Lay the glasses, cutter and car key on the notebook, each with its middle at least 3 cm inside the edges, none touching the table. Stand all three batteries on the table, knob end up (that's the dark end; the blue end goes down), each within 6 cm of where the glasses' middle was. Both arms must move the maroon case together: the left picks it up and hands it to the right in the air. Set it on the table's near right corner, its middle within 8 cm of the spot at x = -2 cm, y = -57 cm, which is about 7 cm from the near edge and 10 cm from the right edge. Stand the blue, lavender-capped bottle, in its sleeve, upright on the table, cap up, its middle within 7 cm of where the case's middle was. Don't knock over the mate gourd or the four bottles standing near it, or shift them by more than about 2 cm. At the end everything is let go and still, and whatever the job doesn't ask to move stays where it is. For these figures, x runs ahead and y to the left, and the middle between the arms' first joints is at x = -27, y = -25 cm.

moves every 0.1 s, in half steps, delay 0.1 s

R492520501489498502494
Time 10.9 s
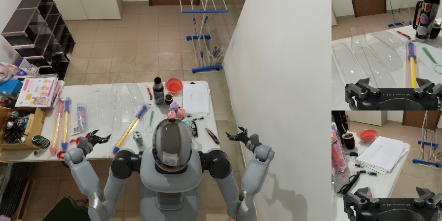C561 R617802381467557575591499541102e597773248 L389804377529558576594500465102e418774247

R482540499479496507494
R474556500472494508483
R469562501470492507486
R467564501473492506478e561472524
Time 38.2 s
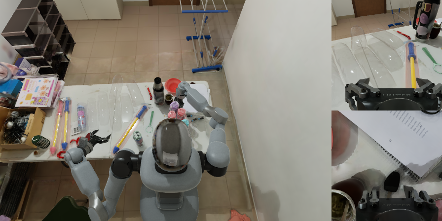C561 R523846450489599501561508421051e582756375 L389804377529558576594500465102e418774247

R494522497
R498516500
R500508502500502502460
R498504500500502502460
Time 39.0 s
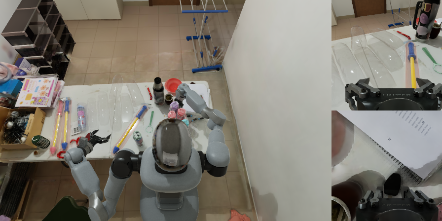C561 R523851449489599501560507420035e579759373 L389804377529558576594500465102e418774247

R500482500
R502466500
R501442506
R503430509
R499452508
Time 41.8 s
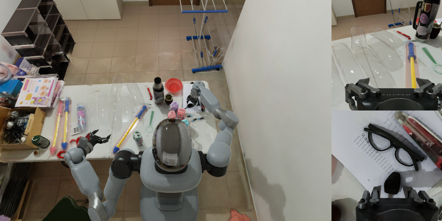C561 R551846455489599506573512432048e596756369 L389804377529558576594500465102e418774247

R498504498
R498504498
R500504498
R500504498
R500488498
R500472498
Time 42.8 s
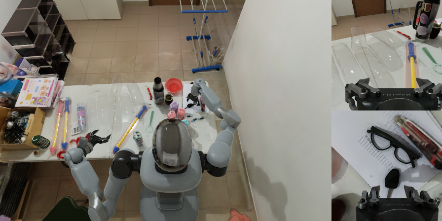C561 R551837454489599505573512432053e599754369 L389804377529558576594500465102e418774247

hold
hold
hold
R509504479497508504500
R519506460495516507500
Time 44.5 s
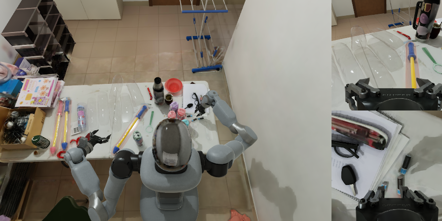C561 R562840428477597502540511409032e620761345 L389804377529558576594500465102e418774247

R506504485500508502500e502518476
R505504485498506502500
R502502486498504502500
R504502488
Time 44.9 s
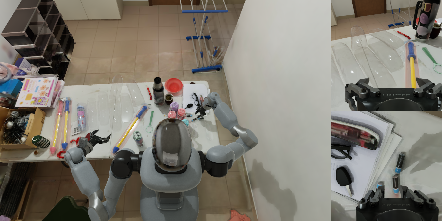C561 R563840424475597502535511407032e621763340 L389804377529558576594500465102e418774247

R504504488500504502500
R504502490
R506502491500504502500e499514484
R501502494e494516489
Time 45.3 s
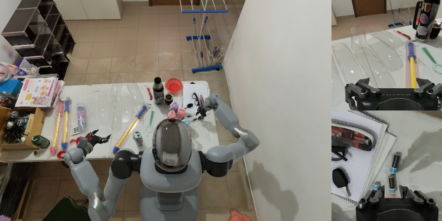C561 R564840422474597503533511406032e622763338 L389804377529558576594500465102e418774247

R497502495
hold
hold
hold
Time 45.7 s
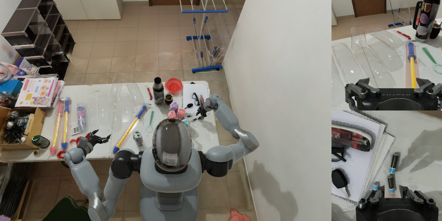C561 R564840422474596503532511406032e622765337 L389804377529558576594500465102e418774247

hold
R498514502500496500500
R495526503500490500500
R493534503498486500500
R493536505500486500500
R495532507500490500500
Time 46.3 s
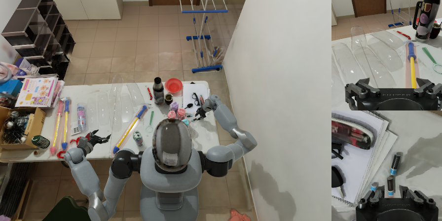C561 R563846422474596500539511409032e620766338 L389804377529558576594500465102e418774247

R495530503500494500500
R495520503
R496516501e488514498
R498510500500500500468e490512498
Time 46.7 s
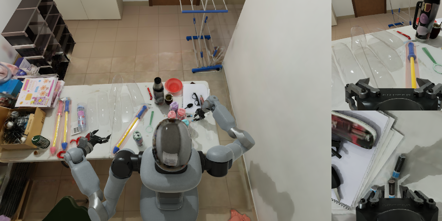C561 R562851423474596500542511410032e618768340 L389804377529558576594500465102e418774247

R498504498498500502468
R502502500500500500480
R502502500500500500487
R502500500500500500487
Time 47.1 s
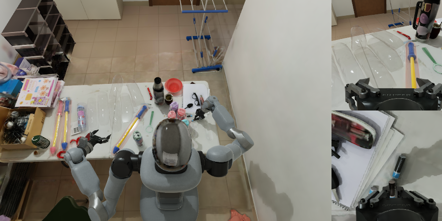C561 R562851422473596499542511410014e617769339 L389804377529558576594500465102e418774247

R500500500500500500487
R502488500
R504474501
R508458503
R509446506
R505464507
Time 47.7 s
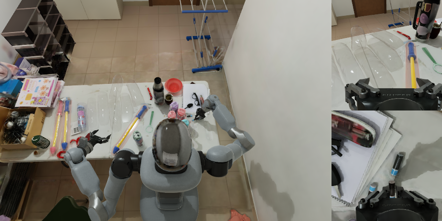C561 R562846422474596499542510410014e618768339 L389804377529558576594500465102e418774247

R501486506
hold
hold
R498498500509492497490
R496496497517486495490
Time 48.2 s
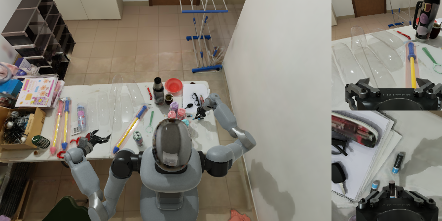C561 R563843422473596499542511410014e619767339 L389804377529558576594500465102e418774247

R492496489523480494490
R488498484528476492490
R487498482530474493490
R485498479528474492490
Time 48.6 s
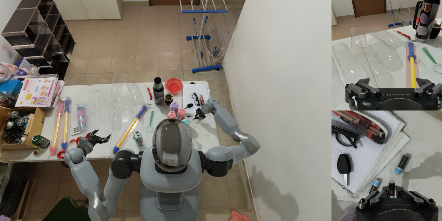C561 R562842422478596515556525421014e624765332 L389804377529558576594500465102e418774247

R487498480528476492490
R485496481530476493490
R487498480528474492490
R485498477528474492490
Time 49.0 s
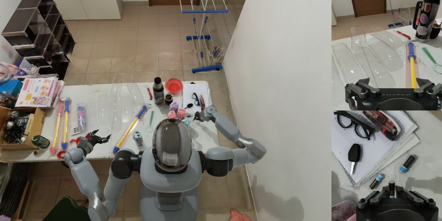C561 R560841420480592533570537439014e630762323 L389804377529558576594500465102e418774247

R487498480528476492490
R487500478526476492490
R487500480528476492490
R487500478527476494490
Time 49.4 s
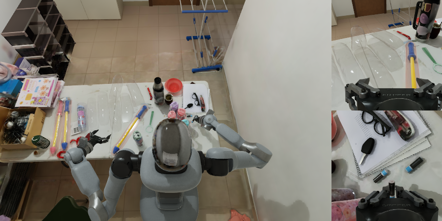C561 R558840418479585549582543461014e635758316 L389804377529558576594500465102e418774247

R488502476525476494490
R491500480526476492490
R489502480528476492490
R491502478528476492490
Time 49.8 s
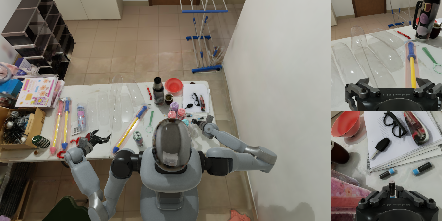C561 R555838415473574562589544486014e638754310 L389804377529558576594500465102e418774247

R490504476526478492490
R491502480526478492490e504494474
R491504480526476492490e504496476
R497506483528478492490
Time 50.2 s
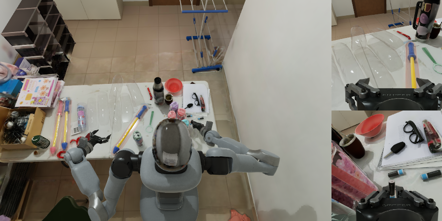C561 R552837412465561571591539512014e640751306 L389804377529558576594500465102e418774247

R497506483528478490490
R495508479526478490490
R495506481526478492490
R495508483526478492490
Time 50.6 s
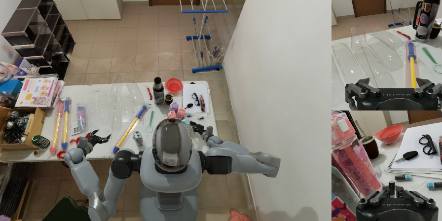C561 R550836410457549576590529532014e640750303 L389804377529558576594500465102e418774247

R497512483528478490490
R494512485528478490490
R496518485526478492490
R498518488526478492490
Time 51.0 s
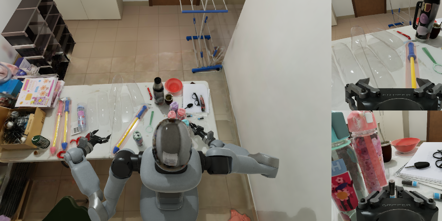C561 R548836407445533577583513554014e639752303 L389804377529558576594500465102e418774247

R501526492522482491490
R503528496517486493490e481534491
R504524501509494497490e484530487
R508522501
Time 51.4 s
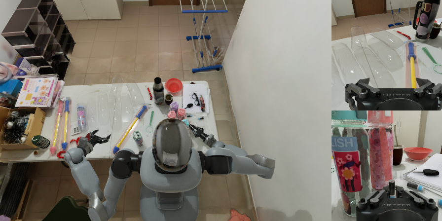C561 R547840405437524574576500565014e637757302 L389804377529558576594500465102e418774247

R504514501500500500517
R502506500500500498517
R502502500500500498514
hold
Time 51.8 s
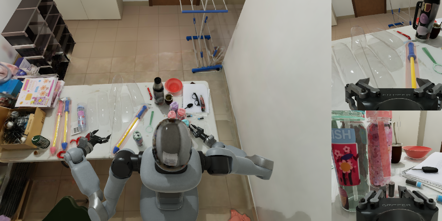C561 R547842405437524574576500565027e635759301 L389804377529558576594500465102e418774247

hold
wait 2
R505488497
R505474493
R508456489
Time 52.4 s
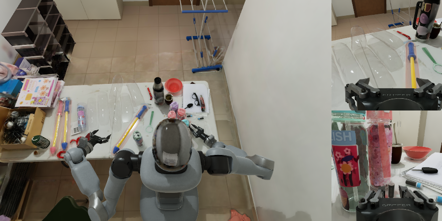C561 R548840405437524574576499565029e636758301 L389804377529558576594500465102e418774247

R508446487
R505466493e511478484
R501488496e500498486
R499500496
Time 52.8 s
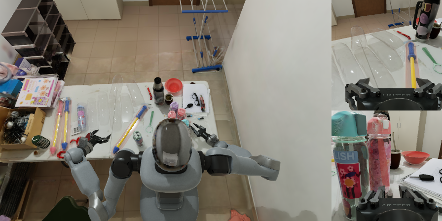C561 R550833404437524574576499565029e640751299 L389804377529558576594500465102e418774247

hold
hold
hold
R507498507499490496500
R518496513498482488500
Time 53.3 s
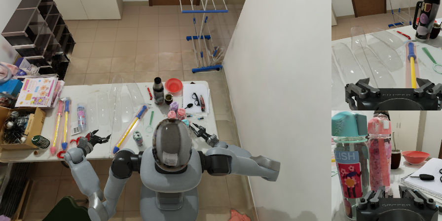C561 R549833403436525572575500566029e640751299 L389804377529558576594500465102e418774247

R542494531499478480500
R545498534497472479500
R550502540498472477500
R552504543498474475500
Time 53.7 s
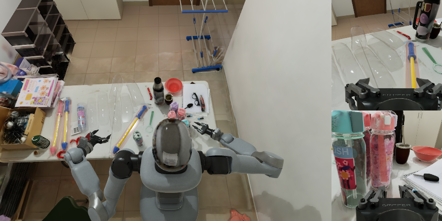C561 R555833406427536558560494580029e642747303 L389804377529558576594500465102e418774247

R548506540498472477500
R548506540498472477500
R548508542500474478500
R546506542500472478500e483526544
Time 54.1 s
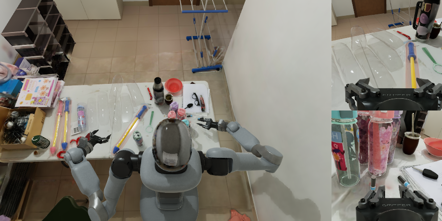C561 R563836411423550539539488591029e641747310 L389804377529558576594500465102e418774247

R544510540498472477500e478530551
R543506545497474479500
R544508543497474479500
R542508541497474481500
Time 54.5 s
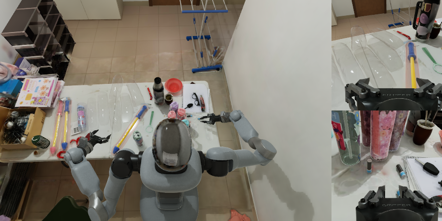C561 R572839417426564520515486598029e637752321 L389804377529558576594500465102e418774247

R526504528500486488500
R522502526500490490500
R524508516498484488500
R521502524500486490500
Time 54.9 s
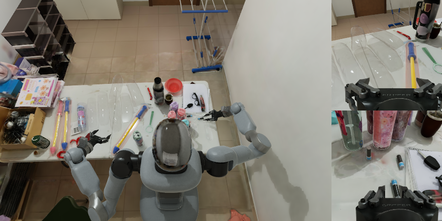C561 R578841421431572509500487599029e633754331 L389804377529558576594500465102e418774247

R517504519499488492500
R510502512501494496500
R506500511501496496500
R511502508499494496500
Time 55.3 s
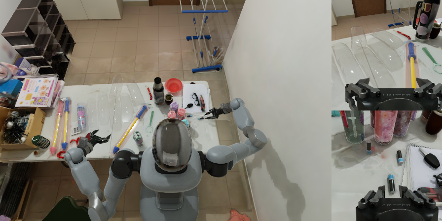C561 R580842423434575504492488599029e630754337 L389804377529558576594500465102e418774247

R508500511499492496500
R509502509501494494500e496484524
R509500509501494496500e498480522
R513502506499494494500
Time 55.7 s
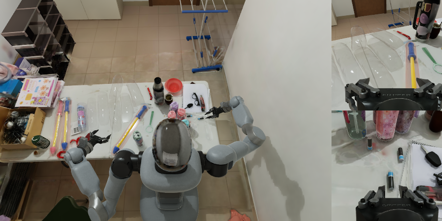C561 R582842425436577500487489599029e628753341 L389804377529558576594500465102e418774247

R509500508
R501498504
hold
hold
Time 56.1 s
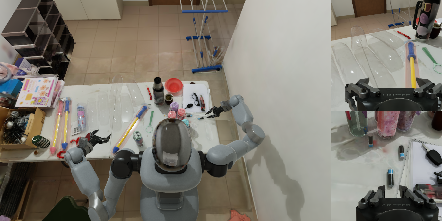C561 R583842425438578499485490598029e628752343 L389804377529558576594500465102e418774247

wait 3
R492510499
R484520497
R476528496
R475534494
R477530494
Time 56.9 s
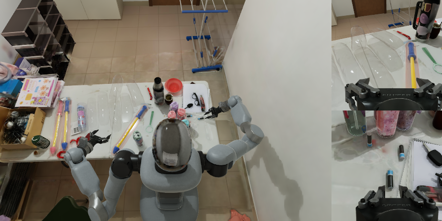C561 R580846426438579499485489598029e626753343 L389804377529558576594500465102e418774247

R481528495
R486522496
R490516496e496498510
R496510497500498500470e499494508
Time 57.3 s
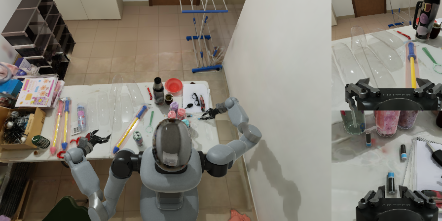C561 R576850425438579499485490598029e625755344 L389804377529558576594500465102e418774247

R500502500500498500470
R500500502500500500482
R500500500500500500487
R500500500502500500487
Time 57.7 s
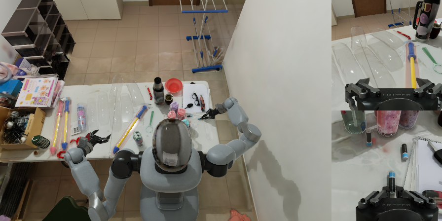C561 R576851425438579498485490598014e625754345 L389804377529558576594500465102e418774247

R500500500502500500487
R504486501
R508476499
R514460502
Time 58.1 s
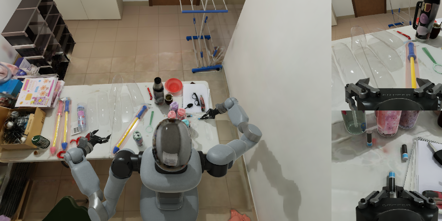C561 R576850424438579498484490598014e625754345 L389804377529558576594500465102e418774247

R516450503
R510466504
R504486503
hold
